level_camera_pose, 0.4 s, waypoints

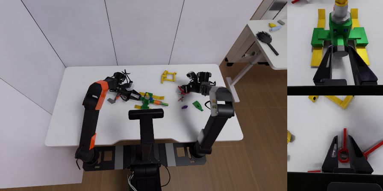R 277 878 565, -49 69 53, 85 24 47, 18. L -19 878 475, 89 38 -23, -25 0 -97, 29. Camera 921, 1 87 49, 100 -1 0
R569719391451569553585524547018 L495719369589538477475500403029

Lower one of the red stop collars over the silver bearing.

R571720392451569554585525546017 L495720369589539476474500403023
